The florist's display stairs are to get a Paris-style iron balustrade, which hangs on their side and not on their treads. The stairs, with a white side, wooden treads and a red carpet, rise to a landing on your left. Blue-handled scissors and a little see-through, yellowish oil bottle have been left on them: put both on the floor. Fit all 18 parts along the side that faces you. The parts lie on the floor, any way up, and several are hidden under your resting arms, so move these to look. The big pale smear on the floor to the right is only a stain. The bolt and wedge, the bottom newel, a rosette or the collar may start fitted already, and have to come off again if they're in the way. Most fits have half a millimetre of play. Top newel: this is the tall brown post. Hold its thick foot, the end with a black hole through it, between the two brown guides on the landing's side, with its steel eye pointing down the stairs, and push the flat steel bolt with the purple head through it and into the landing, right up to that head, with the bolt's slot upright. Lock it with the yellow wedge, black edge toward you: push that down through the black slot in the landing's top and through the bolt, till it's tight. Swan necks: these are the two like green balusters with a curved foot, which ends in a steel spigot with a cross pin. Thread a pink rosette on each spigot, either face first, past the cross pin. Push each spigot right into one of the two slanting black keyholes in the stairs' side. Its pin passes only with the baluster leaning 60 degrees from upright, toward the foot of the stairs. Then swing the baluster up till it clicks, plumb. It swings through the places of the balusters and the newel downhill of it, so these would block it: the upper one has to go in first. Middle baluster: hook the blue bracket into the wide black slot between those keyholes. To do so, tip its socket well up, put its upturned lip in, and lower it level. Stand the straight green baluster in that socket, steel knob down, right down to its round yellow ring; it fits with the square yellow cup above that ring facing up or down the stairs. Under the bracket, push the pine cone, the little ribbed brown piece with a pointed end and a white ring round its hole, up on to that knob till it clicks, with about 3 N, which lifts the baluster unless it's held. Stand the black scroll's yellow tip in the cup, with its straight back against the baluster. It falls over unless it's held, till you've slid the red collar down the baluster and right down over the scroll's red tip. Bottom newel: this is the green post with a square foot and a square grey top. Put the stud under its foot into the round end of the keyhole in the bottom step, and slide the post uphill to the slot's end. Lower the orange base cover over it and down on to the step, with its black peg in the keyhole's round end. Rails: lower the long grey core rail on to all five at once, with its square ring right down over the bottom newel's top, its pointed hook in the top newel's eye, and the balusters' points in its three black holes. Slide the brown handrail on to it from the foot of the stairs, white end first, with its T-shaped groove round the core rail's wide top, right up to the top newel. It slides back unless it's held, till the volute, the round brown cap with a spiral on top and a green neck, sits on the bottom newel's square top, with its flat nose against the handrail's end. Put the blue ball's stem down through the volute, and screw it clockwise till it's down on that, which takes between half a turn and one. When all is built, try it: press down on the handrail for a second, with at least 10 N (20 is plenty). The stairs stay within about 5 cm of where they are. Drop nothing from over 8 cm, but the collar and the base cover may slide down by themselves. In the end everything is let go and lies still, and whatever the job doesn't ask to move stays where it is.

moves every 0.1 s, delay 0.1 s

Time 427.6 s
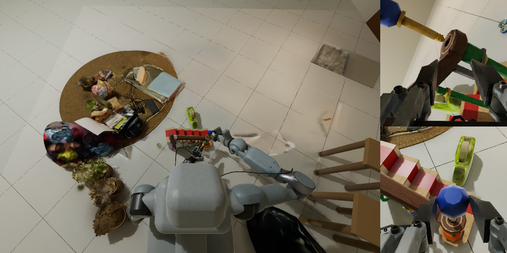C566 R539776361456568559580500559039e640706257 L530800345557517580532585459038e425762223

hold
R500501501
R500504501
R500503501
R500502500
hold
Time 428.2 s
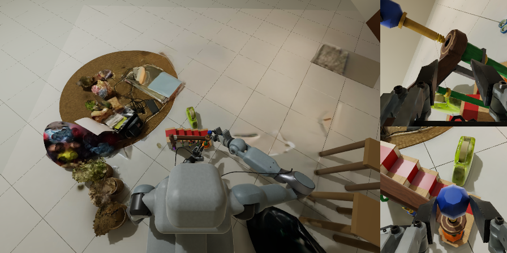C566 R539777361456568559580500559039e639707257 L530800345557517580532585459038e425762223

hold
R500502500
R500504500500501501490
R500505500
R501505499
R501504500e501495504
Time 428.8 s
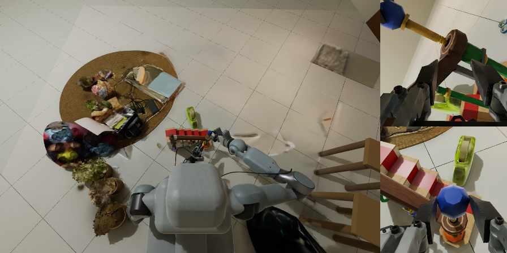C566 R539778361456567560581500559039e639707257 L530800345557517580532585459038e425762223

R501505500e501494505
R503505501
R502505500
R502505500
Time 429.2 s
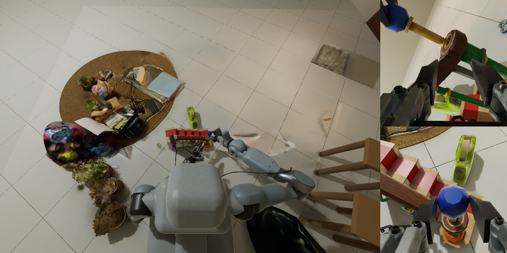C566 R539779361456567560581500559039e640706258 L530800345557517580532585459038e425762223

R502506499
R502508498498500499490
R502509498
R502509497e500496504
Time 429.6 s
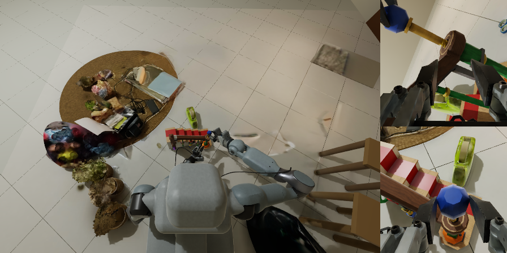C566 R538779362456566560581500559039e639706258 L530800345557517580532585459038e425762223

R503509496e501495503
R503509495
R503509495
R503509495
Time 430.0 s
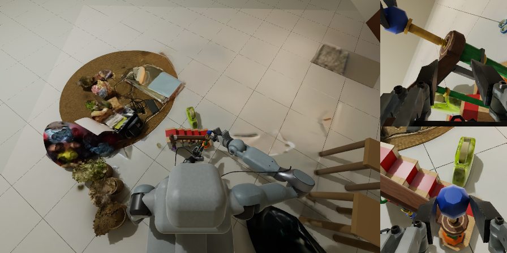C566 R538779362456566560581500559039e639705259 L530800345557517580532585459038e425762223

R503509495
R504509495
R504509495
R503509495
R503509495
R504509495
R503509495
R503509495
R503510497499500500490
R503512498
R504512497
R504511495
R504511495
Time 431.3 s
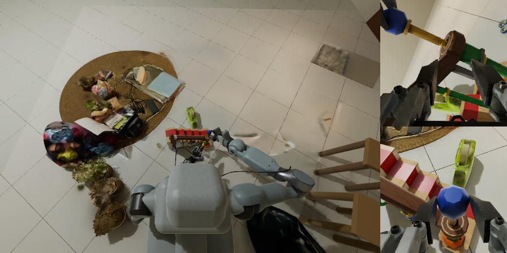C566 R538779363455565561581500559039e640705259 L530800345557517580532585459038e425762223

R505511495
R505511495
R504511495
R504511495
R505511495
R505511495
R504511495
R504511495
R505511495
R505511495
R504507495499501500490
R504503494500501501490
R503501494501500501490
R502498496502500500490
R502499497
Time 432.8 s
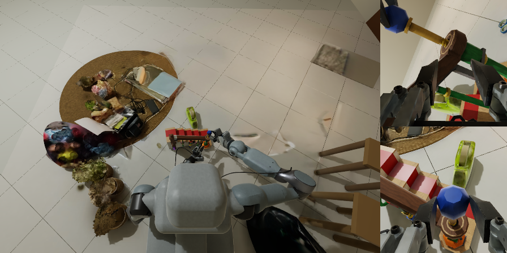C566 R539779362455563563581500558039e640704258 L530800345557517580532585459038e425762223

R501499498502500501490
R502500498
R501502498
hold
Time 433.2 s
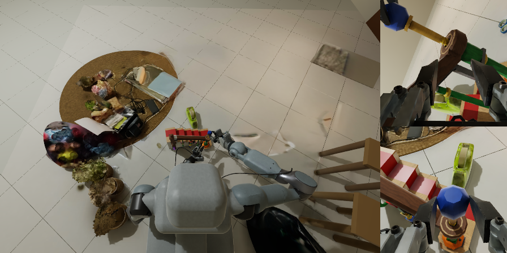C566 R539779361454562564581500558039e640703257 L530800345557517580532585459038e425762223

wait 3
R500501500
R500502500
R500503500
R500502500
R500502500
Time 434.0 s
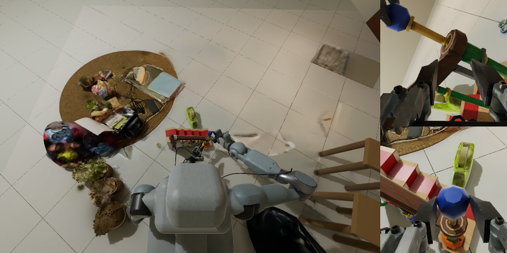C566 R539780361454562564581500558039e640704257 L530800345557517580532585459038e425762223

R500503500
R500504500
R500504500
R500504500
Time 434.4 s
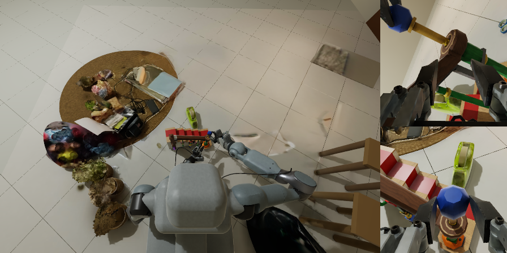C566 R539781361454562564581500558039e640704257 L530800345557517580532585459038e425762223

R500504500
R500504500
R500504500
R500504500
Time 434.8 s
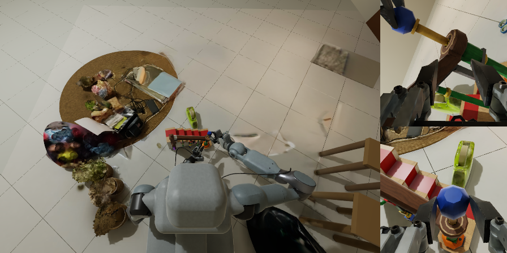C566 R539782361454562564581500558039e640705257 L530800345557517580532585459038e425762223

R500504500
R500502500
hold
hold
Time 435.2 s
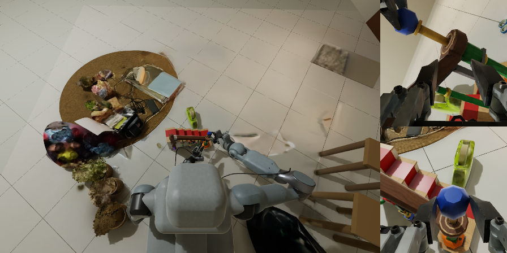C566 R539783361454562564581500558039e640705257 L530800345557517580532585459038e425762223

hold
R500503500
R500506499501500499490
R500509499
R500511499
R501512500
R501513500
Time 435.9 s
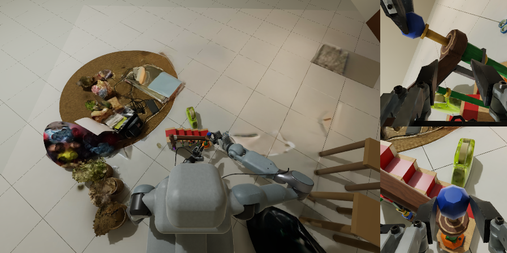C566 R539787361455561565581498559039e639707258 L530800345557517580532585459038e425762223

R501512500
R501511500
R500508500
R500507500
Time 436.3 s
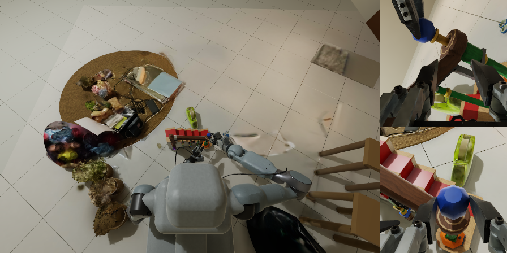C566 R539790361455561565581498559039e639708258 L530800345557517580532585459038e425762223

R500505500
R501505500
R500505500
R500506500
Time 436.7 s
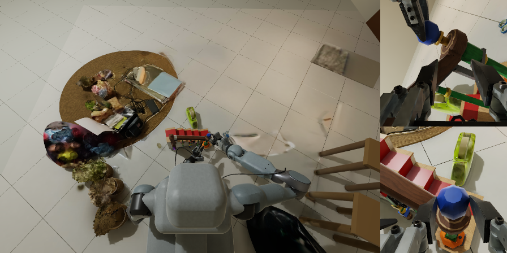C566 R539792361455561565581498558039e638709258 L530800345557517580532585459038e425762223

R500504499
R501502499
hold
hold
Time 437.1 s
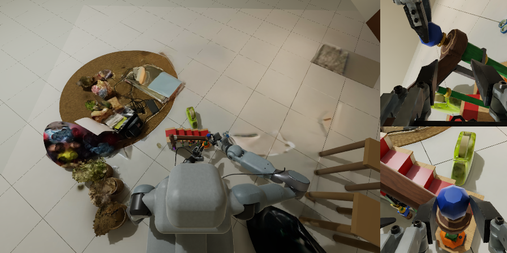C566 R539793361455561565581498558039e638710258 L530800345557517580532585459038e425762223

R501501500500501500514
R501501500500501500513
R500500500500500500511
hold
hold
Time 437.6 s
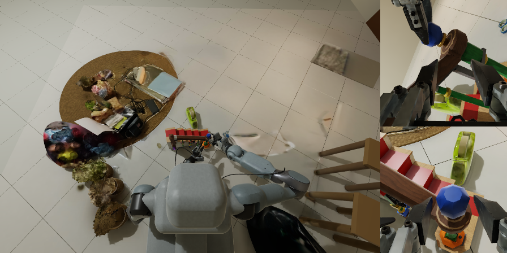C566 R539794361455561565581498558050e638709258 L530800345557517580532585459038e425762223

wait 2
R504494494
R509488488
R512485484
R510483484
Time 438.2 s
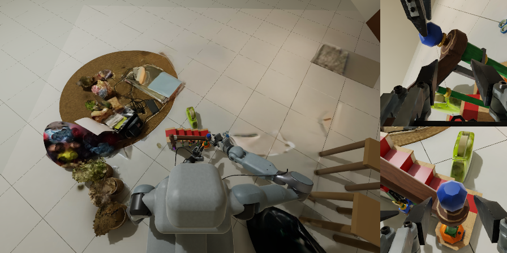C566 R542790357455562565581498558050e640705256 L530800345557517580532585459038e425762223

R505489491
R500495497
hold
hold
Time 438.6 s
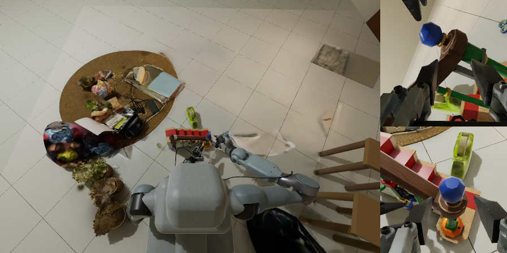C566 R543787355455561565581498558050e642701253 L530800345557517580532585459038e425762223

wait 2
R499500502500487493500
R498500503500473485500
R503496511502471482500
R501496511502471483500
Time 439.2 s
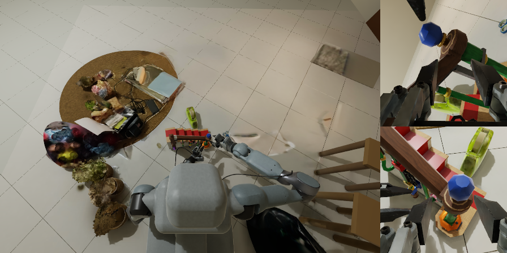C566 R542788353448570549557486581050e641701258 L530800345557517580532585459038e425762223

R499498509501470483500
R500499509501470482500
R499497510502471482500
R499497509501471483500
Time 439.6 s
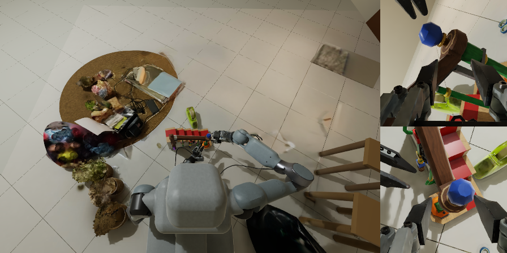C566 R542788354450582528516477596050e637702269 L530800345557517580532585459038e425762223

R498498508501470483500
R499499509501470482500
R498498508501470482500
R498498508501470483500e473496541
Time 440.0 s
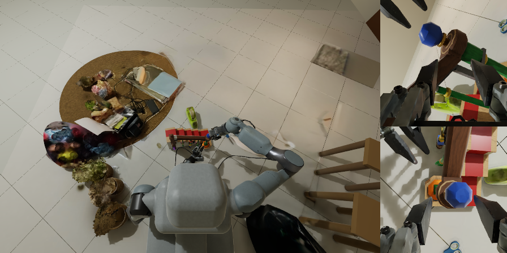C566 R541788355468594507460479589050e628701288 L530800345557517580532585459038e425762223

R499499508501469482500e471493539
R498499507501469482500
R499498507501474485500
R500499506501479487500
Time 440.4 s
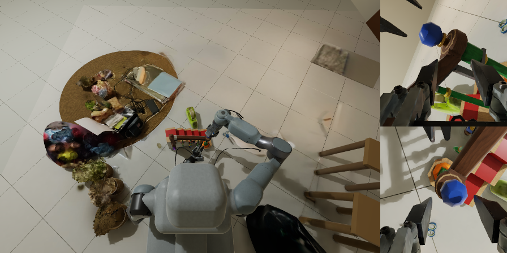C566 R541787357488599499425492566050e618699302 L530800345557517580532585459038e425762223

R501500504501489492500e487483516
R499500502500497498500e495486507
R503499502
hold
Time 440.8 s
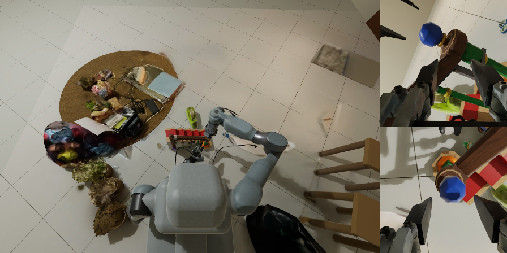C566 R541787358497600498416498555050e613693308 L530800345557517580532585459038e425762223

Re499485504
Re497470507
R502499502e494464508
R502500501e492463508
